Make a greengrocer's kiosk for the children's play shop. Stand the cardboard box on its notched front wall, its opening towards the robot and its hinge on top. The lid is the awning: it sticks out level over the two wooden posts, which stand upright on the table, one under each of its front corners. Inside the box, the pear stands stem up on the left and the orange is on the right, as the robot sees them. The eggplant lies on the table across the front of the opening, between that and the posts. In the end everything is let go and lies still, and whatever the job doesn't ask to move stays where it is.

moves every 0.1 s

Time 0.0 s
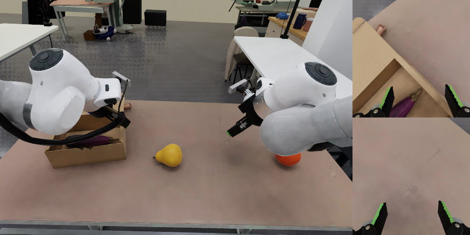C538 R560618385480585548576483563088e611506266 L452617387518585549585511449088e406507265

R494499500500499500484 L494500500499499500460
R488498500500498500484 L488499500497498500460
R475497500499496501487 L475497499494496500460
R467496500499495501500 L468495499492495501466
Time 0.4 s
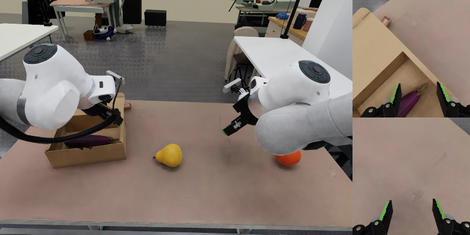C538 R552617385477585547574484566072e610506268 L445616387516588544588508452060e404507263

R472496500499496501500 L474496499494496501476
R474496500499496501500 L477496499494496501486
R470496500500495501500 L474498498493495500500
R462495499499494501500 L466495499491494500500
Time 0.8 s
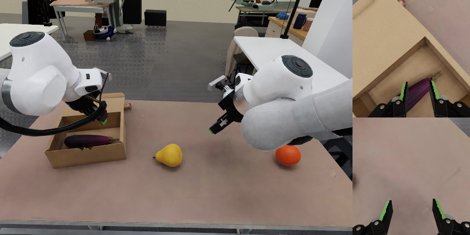C538 R540615384473585544569485571072e608506271 L433615387512593536591504459041e403507261

R476498501499497501500 L478496500494496500500
R477497501499497501500 L483498500494496501500
R470496500500495501500 L481499499493495501500
R461496499499494501500 L473497500491494501500
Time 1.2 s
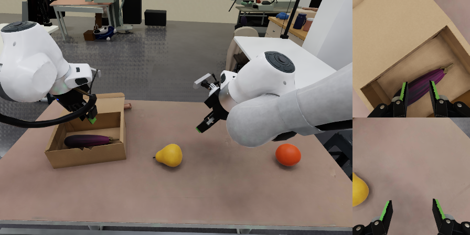C538 R527613384469585542564487575072e605506275 L424614386509596527594501465041e402507262

R475497501499496501500 L483496501494496500500
R478497501499496501500 L487498500495496501500
R470497499500495501500 L485500499493495501500
R461497499499494501500 L479498500491494501500
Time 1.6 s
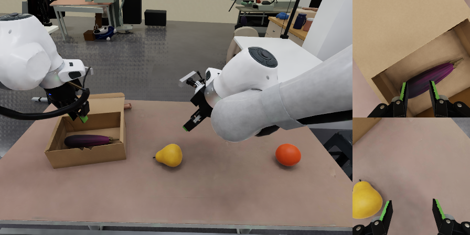C538 R515612384465585539559488580072e601507279 L417614386507598518596498472041e403507264

R475499501499496501500 L486497502494496500500
R478497501499497501500 L491498501495496501500
R471496499500495501500 L489500499493495501500
R460497498499494501500 L485498500491494501500
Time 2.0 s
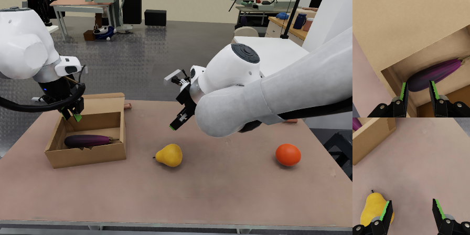C538 R503611383461585536554490584072e597509283 L412613385505600509598497479041e403507268

R475500502499496500500 L490498502494496500500
R477499502499496500500 L493498500494496500500
R471497499500495501500 L491499499493494500500
R461498498499494502500 L488498500491494501500
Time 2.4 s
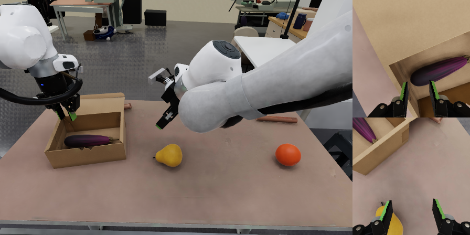C538 R491611383458585532548491587072e593511288 L408613385504600499599496487041e404507273

R474500500499496501500 L493499502494496501500
R476499502499497501500 L495499500494496500500
R470498499500495501500 L493499499493494500500
R461500498500494501500 L491498500491494500500
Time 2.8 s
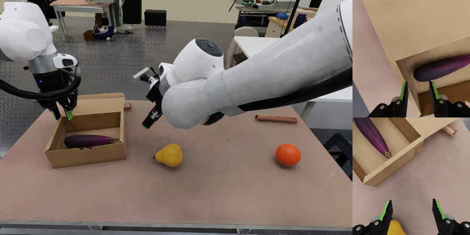C538 R479611383454584528542492590072e588514293 L405612385504599489600495495041e404507279

R476501501500496500500 L495498502494496501500
R477500502499496500500 L496499501494496501500
R471499499499495501500 L493498499492494500500
R462500499499494501500 L491498500491493500500
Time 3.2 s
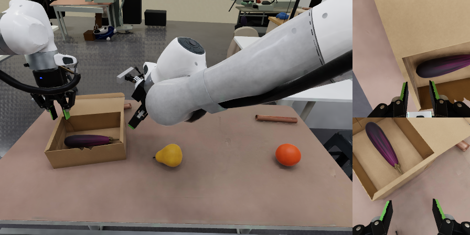C538 R467611382452584525536493593072e583518298 L402612384505598479600496504041e405509285

R464502500499493501500 L491498502490493500500
R465501501499492501500 L492498500489492501500
R475500500499494502500 L493498501491494501500
R476501500499494502500 L493498502492495500500
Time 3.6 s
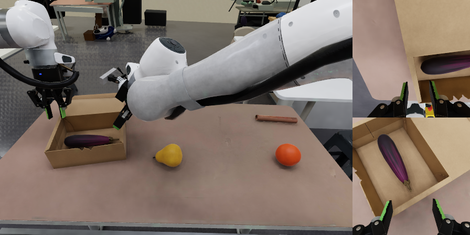C538 R455612382448584519527495596072e576525305 L399612384506594466599499514041e405511295

R474501499499492501500 L494498499491493500500
R470501499499491502500 L493498500493494500500
R474502501499491502500 L496499502496497500500
R481501500499491502500
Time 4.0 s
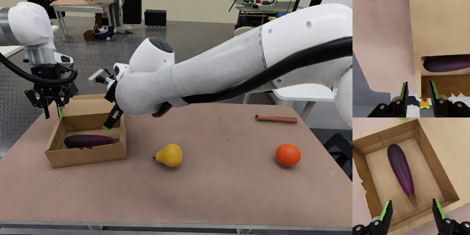C538 R445613382445583511514496599072e572531310 L397611384508591458598500520041e405514300

R482500498498490502500
R484500499498491502500
R485501500498491502500
R486500499499491502500
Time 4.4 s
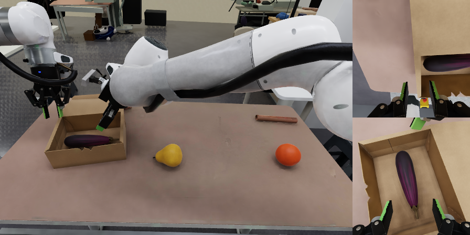C538 R438614381442581502501498600072e570537315 L397611384509590458598500521041e405514300

R487500499499491502500
R492500500499494501500
R492499500499495501500
R492499499499494502500
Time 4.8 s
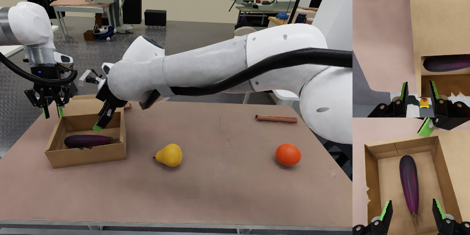C538 R435614381441580496492499600072e569541318 L397611384509590458598500521041e405514300

R491499499499494502500
R493500500499495501500
R492499499499494501500
R493499499500495501500
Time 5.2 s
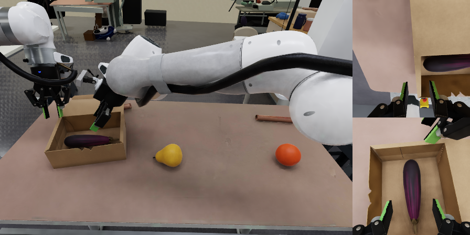C538 R432615381440579490484500599072e567545320 L397611384509590458598500521041e405514300

R495500501
R496500500500498500500
R497499499
hold
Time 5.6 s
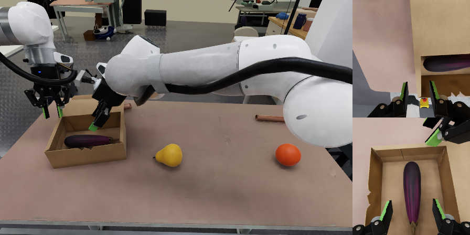C538 R431615381440579488482500598072e566547321 L397611384509590458598500521041e405514300

hold
hold
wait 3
R496505499 L500506498
R493511498 L501513496
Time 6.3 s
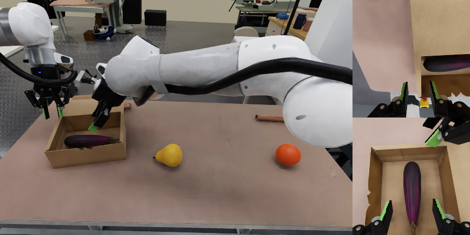C538 R430616380440579488481500598072e565549321 L397613384509590458598500521041e405514300

R486523498 L501524494
R482530499500501500500 L502530492
R486523499 L502523494
R487521499 L502518496
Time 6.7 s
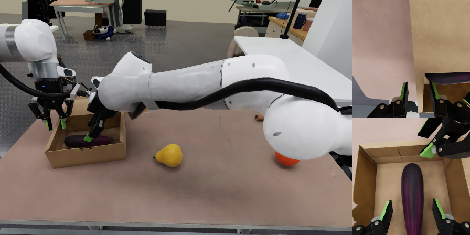C538 R424626379440579488482500598072e560557321 L398623381509590458598500521041e406514301

R487523499 L501516496
R485527499 L501515496
R487523499 L501510498
R494509500 L501501500501500500460
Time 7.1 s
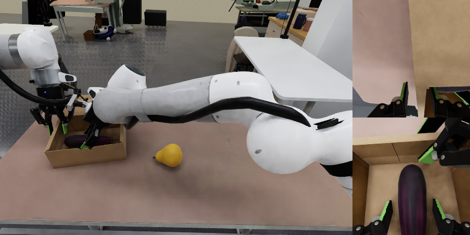C538 R419636378440579488482500598072e556565321 L398627380509590458598500521039e406514302

R498503501 L501500500500500500460
R499502501500501500460 L501500500500500500463
R499502500500501500460 L501500500500500500473
R499501500500500500460 L501500500500500500483
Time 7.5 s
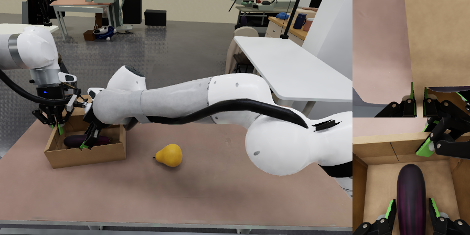C538 R419636379439579489482500598055e555566321 L398627380509590458598500521012e406514302

R500500500500500500460 L500500500500500500488
R500500500500500500460 L500500500500500500488
R500501499500500500460 L500499500500500500488
R500495499500500500460
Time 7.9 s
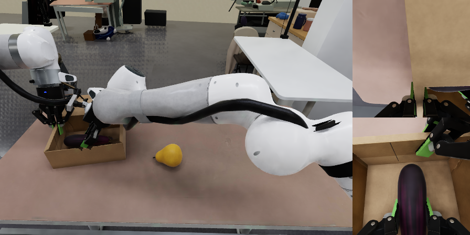C538 R419636379439579489482500598043e555565321 L398627380509590458598500521012e406514302

R500490499500500500460
R500476500
R501467500
R501477500
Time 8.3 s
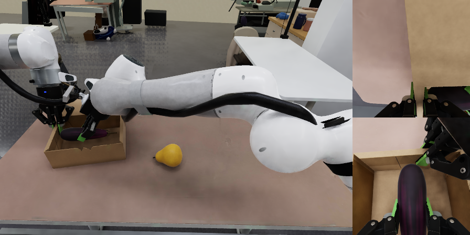C538 R419626379439579489482500598043e556562320 L398627380509590458598500521012e406514302

R502479500 L500497500
R502475501 L500495500
R503466500 L500494499
R510467499 L500494499
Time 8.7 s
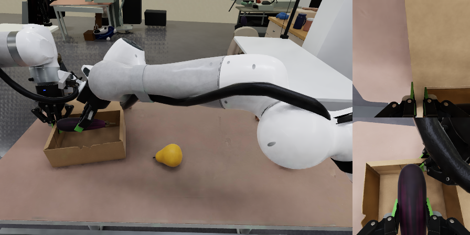C538 R420615379439579489482500598043e558557319 L398625380509590458598500521012e406514301

R514475500 L500494499
R515477500 L499493500
R508486498 L499496500
R507492498 L499498500
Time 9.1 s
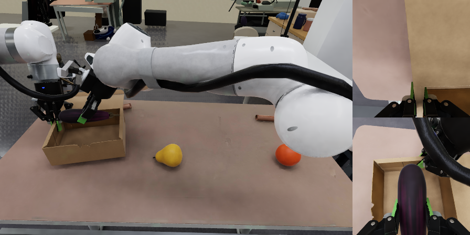C538 R425607379440579489483500598043e562549318 L398623380509590458598500521012e406514300

R509493499 L500498500
R512488500 L499497500
R511489498 L499497500
R507494498 L499498499
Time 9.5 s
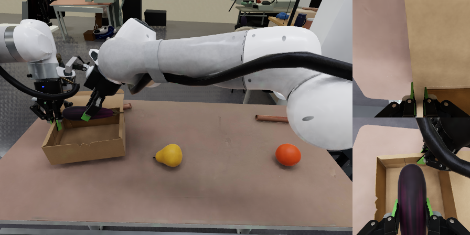C538 R429603379440579489483500598043e565545318 L398622380509590458598500521012e405513300

R505495499 L500498499
R505494500 L499499500
R506494499 L499500500
R506495499
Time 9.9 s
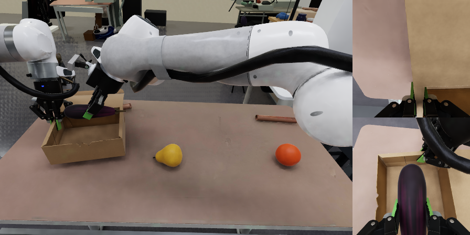C538 R431601379440579489483500598043e567543318 L398622380509590458598500521012e405513300

R505495499
R502497499
hold
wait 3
R504499498 L504496502503501500490
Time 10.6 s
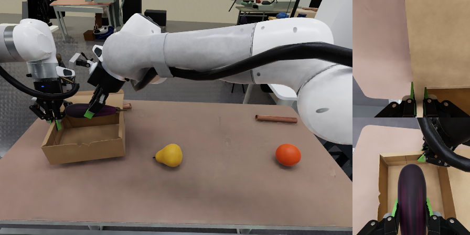C538 R432601379439579489483500598043e569541317 L398622380509591458598500521012e405513299

R508499497 L508493504505501501490
R518498493 L517484507509501501490
R525497490500501500490 L523480510512501501490
R520497492 L517485507509501501490
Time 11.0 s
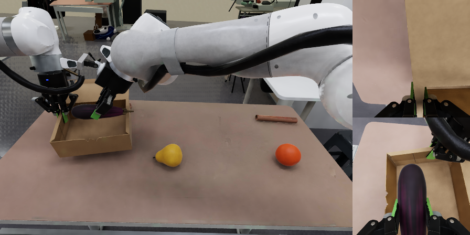C538 R439599376439579489483501599043e574534315 L405615384507595471598498519012e406510291

R520498492 L517488506509501501490
R523500492500501500490 L520488513512501502490
R527500493 L525484512513501502490
R528499492500502500490 L525485509513501502490
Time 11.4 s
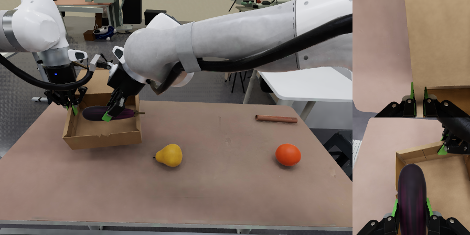C538 R449599373440579490485501599043e582526311 L414609389504599487599498517012e406508283

R528502492 L524489514515501501490
R525504495 L522492511512501501490
R525502496500501501490 L523492509512501501490
R527504497500502501490 L524490515515502502490
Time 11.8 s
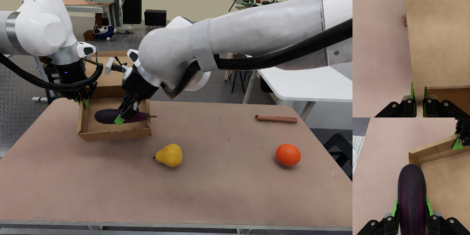C538 R460600371439579491487501599043e588520306 L423605395503600507599496514012e406507276

R525506499 L523492511513502502490
R523505499 L523495508512501501490
R524507500500501500490 L523493516515501501490
R523507502 L523494511512501501490
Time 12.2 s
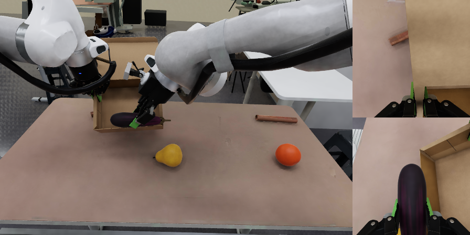C538 R471603372439579492489501599043e592516301 L434602400502596527599495510012e407507272

R521507502501501500490 L523496509511501502490
R521510503500501501490 L523493516515501502490
R521510505 L523496512513501501490
R518509506500501500490 L521499509512501501490
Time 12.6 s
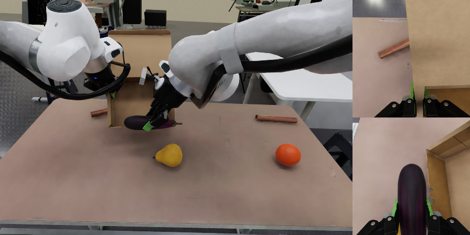C538 R479607374439579494490500600043e595514298 L444600405501590544600496507012e408507271

R517510506500502500490 L522495516515501502490
R517510506 L523498512513501501490
R516510509 L522502511512500501490
R515511510500501500490 L522497517515501501490
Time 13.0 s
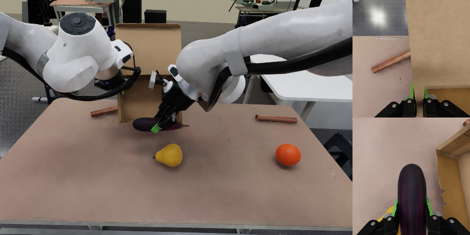C538 R486612377439579495492500600043e596514299 L453599411500579561600496505012e411507274

R515512509 L524500512512501501490
R512512511 L519502512510500501490
R504506506 L510497511509500501490
R510511510500501501490 L519500511511501501490
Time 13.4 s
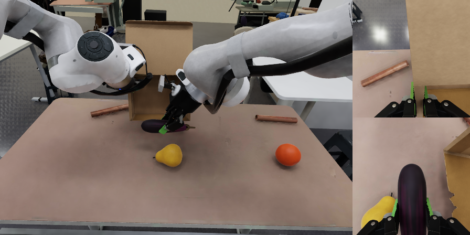C538 R492617380439579495493500600043e597515301 L461599415500570572600498503012e413508279

R505506506 L515502508508500501490
R504504505 L510499508506500500490
R504507509500501500490 L514500510508501500490
R511515516 L523501514512502501490
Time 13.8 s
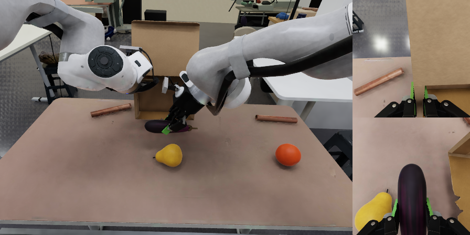C538 R495620383438579497495500600043e598516303 L467600419500561579600499501012e414509284

R513519519500502500490 L529504515514501501490
R509516518 L524502514513500501490
R504510514500501500490 L515503510511501500490
R504510514500502500490 L513504508509501500490
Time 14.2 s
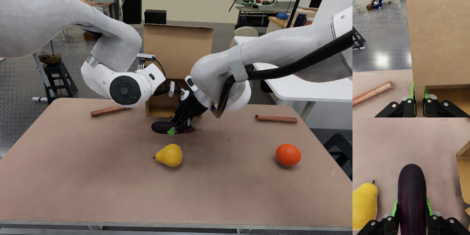C538 R499626390438579498498501600043e598519308 L476602423501547588600500499012e416511291

R504510513 L509507505506501500490
R503510511500501500490 L506507503504500500490
R502509508 L502509502
R502509507500501500490 L501510501
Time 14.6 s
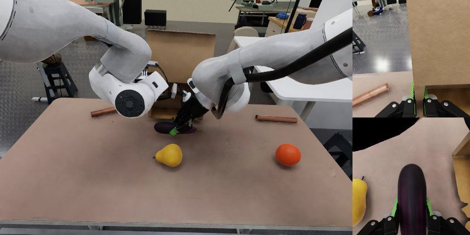C538 R501631394438579499499501600043e599521312 L477606424501543590600501499012e417512295

R500509504 L501510501
R499509502 L501508501
R498507501 L501506500
R499507502 L501505500
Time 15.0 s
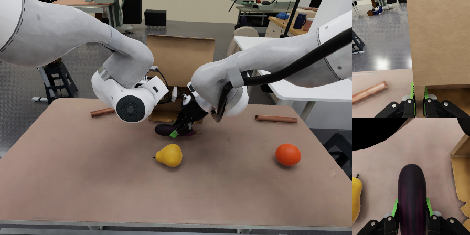C538 R501634394438579499500501600043e598522314 L477609424501543590600501499012e417513297

R499506501 L501506500
R498506501 L501506500
R498504501 L501504500
R498503501 L501503500
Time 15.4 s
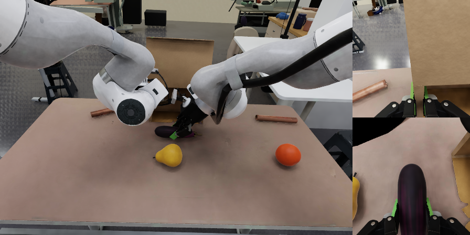C538 R501636394438579499500501600043e598523315 L477611425501543590600500499012e417514298

R499501501 L501502500
R499500501
R498499501500500500523 L501501500500500500525
R499499501500500500523 L501500500500500500525
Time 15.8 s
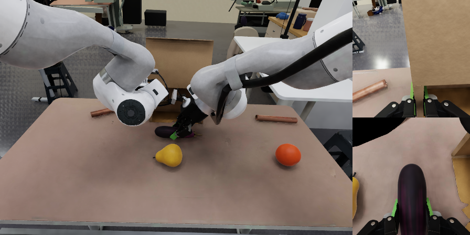C538 R501637394438579499500501600047e598523315 L478611425501543590600500499018e417514298

R499500501500500500523 L501500500500500500524
R500500501500500500516 L500499500500500500515
R499500501500500500507 L500500500500500500506
hold
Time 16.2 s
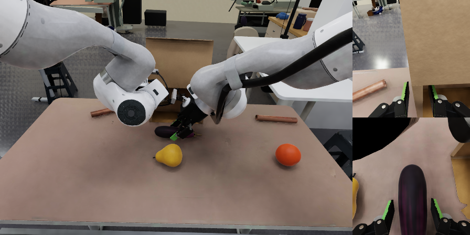C538 R501636395438579500500501600066e598523315 L478611425501543590600500499037e417513298

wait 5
R502497500 L500498496
R505494500 L500496493
R512481499 L499489480
R517471498 L499484471
